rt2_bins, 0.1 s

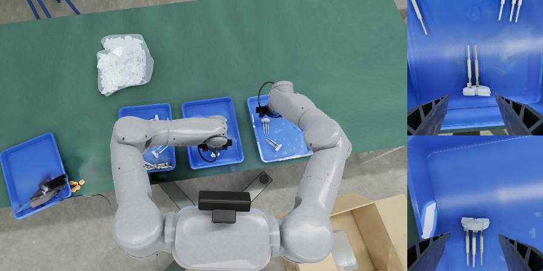R 521 -234 56, 7 0 -100, 3 -100 0, 52. L 344 8 64, 0 0 -100, 13 -99 0, 52. Camera -2 44 1268, 33 1 -94, 4 -100 0

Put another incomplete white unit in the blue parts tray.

0 128 128 130 128 128 128 92 127 128 128 128 128 128 91
